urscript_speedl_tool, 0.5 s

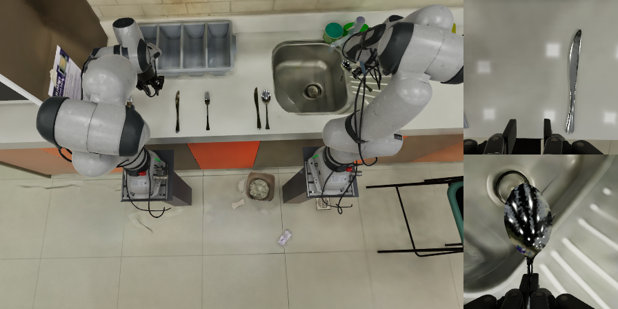R 581 1162 705, 0 100 0, 75 0 66, 6. L -356 1079 577, 1 98 -19, 100 0 4, 32. Camera 1241, -1 96 26, 100 1 0

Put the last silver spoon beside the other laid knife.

speedl(in_tool([0.064, -0.126, -0.003, 0.01, 0.01, 0.12]), a=5) # right
rq_move(254) # right
speedl(in_tool([0.047, -0.073, -0.038, 0.00, 0.14, 0.02]), a=5) # left
rq_move(163) # left
